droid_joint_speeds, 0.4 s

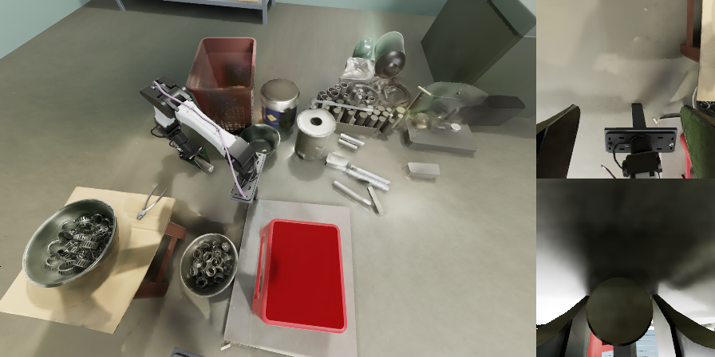R joints -20 161 99 -50 0 0, 294 -420 10, -35 13 -93, -36 -93 0, 48. L joints 11 85 110 -88 5 9, 270 351 510, 46 -1 -89, 0 -100 1, 87. Camera -150 0 811, 11 -46 -88, -97 -24 0

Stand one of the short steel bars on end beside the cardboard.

[-0.01, 0.00, -0.01, 0.01, -0.01, -0.01, 0.79, 0.00, 0.00, 0.00, 0.00, 0.00, 0.00, 0.00]
